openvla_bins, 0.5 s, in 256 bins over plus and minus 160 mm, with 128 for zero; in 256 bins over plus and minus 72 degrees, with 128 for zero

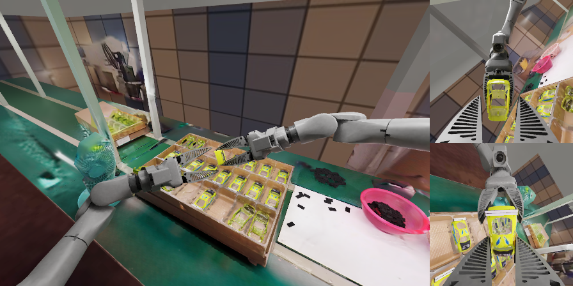R 28 50 653, -85 30 43, -29 -95 9, 49. L -13 63 617, 92 -26 29, 28 96 -6, 74. Base. Camera 670, -1 -84 -55

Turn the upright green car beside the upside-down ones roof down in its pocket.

128 128 128 128 128 128 93 144 121 132 128 128 128 157 128 128 128
